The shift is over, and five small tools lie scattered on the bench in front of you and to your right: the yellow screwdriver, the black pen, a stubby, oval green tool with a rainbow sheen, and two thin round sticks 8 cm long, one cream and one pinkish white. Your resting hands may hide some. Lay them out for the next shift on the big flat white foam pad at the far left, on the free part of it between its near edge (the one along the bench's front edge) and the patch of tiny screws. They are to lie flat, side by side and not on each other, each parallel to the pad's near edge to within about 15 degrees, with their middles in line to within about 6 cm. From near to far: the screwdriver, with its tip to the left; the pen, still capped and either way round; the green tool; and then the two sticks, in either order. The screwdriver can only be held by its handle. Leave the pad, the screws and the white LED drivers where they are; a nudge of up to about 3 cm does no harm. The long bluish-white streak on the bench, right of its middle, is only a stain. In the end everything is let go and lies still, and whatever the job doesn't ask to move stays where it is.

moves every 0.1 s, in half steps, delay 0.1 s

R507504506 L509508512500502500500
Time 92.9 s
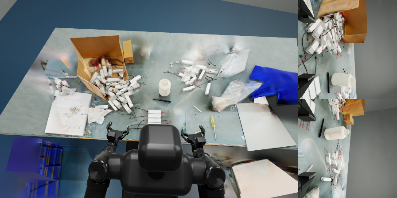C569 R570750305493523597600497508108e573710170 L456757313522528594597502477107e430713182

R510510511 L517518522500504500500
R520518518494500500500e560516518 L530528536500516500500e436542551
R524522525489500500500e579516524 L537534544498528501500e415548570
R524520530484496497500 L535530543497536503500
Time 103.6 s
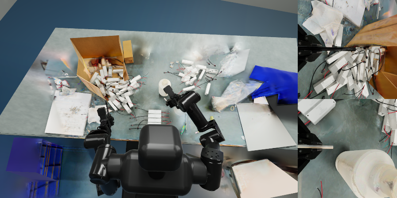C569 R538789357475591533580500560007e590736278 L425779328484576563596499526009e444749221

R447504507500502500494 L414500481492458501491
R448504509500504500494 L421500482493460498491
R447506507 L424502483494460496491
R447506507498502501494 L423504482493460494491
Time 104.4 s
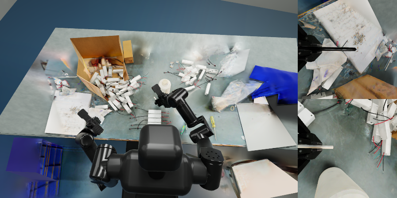C569 R517791360476591533582501557007e576736285 L395780320458583537567501574009e441752230

R447512507 L430512483497460492491e478500515
R447514507e472484521 L432514483497458492491e466496506
R452518507e479480525 L432520478496462495491
R460522508 L439520480496464495491
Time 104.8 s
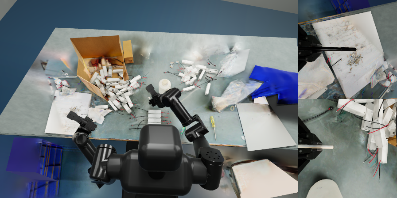C569 R507793362476591534582501557007e570734287 L381783316454586523544500590009e437752234

R474516503 L459510487499476496491e470494500
R482518502 L468508493499480498491e462490489
R488522502e504484516 L465514485496482500491
R487522500e506482517 L468514488497482497491
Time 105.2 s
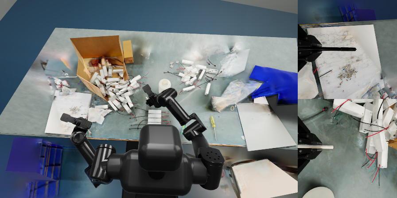C569 R501797362475591533582502557007e567733290 L373785314452587514528500596009e432751234

R500520504 L471508491499484498491
R499512503 L483504495500490500491e470488483
R497510499 L486504497500494500491e462484473
R498510501e507486512 L488510490
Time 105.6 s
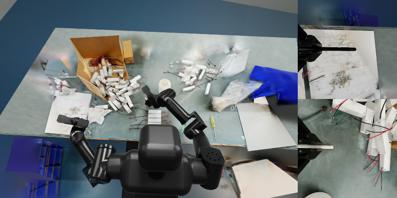C569 R501799363476591533582501557007e568731292 L368785313451587511520499598009e429750234

R498512501e509484514 L488510492499498498491
R508514504 L487506494499496498491
R504512500 L483504494e470486483
R502512499 L483504495500496500491e465482481
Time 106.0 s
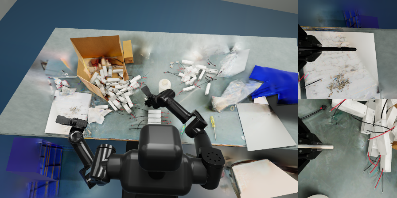C569 R501801363476591533582501557007e569729293 L366786313452587510518499598009e426748232

R503510501 L491506493
R502506499e503490508 L500506496
Re503490508
R505504502
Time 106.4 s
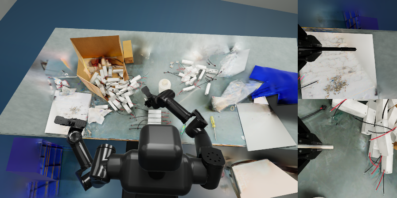C569 R500802362476591533582501557007e570729293 L365786312452587509518500598009e422747230

R503504503
R503502501
hold
hold
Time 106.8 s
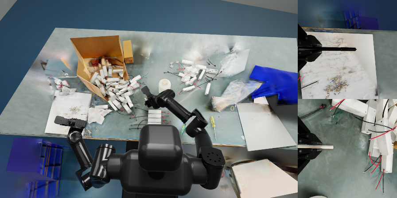C569 R501802363476591534582500557007e570728294 L365787312452587509518500598009e422747231

L486510503500496500491
L472518504501490502491
L466530506501488502491
L469538507500490500491e481494513
L481538505e482492504
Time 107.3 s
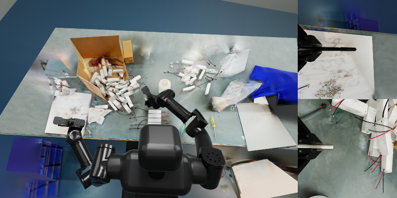C569 R501802363476591534582500557007e570728294 L359792313451587506510499599009e421747233

Re506488511 L492532501
Re507486512 L499522498
L499510498
R502502499499502498516 L500504500500500500514
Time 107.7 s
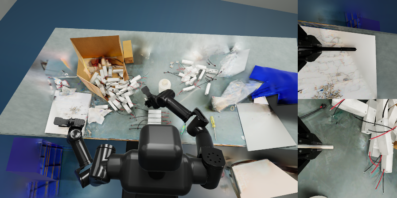C569 R501802363476591534582500557007e571727295 L357797313451587505510500599009e420746233

R500500500499502498516 L500500500500500500507
R500498500498500501513 L500498500500500500505
R503496501 L500494500e488492492
R503484501 L500478500e486490490
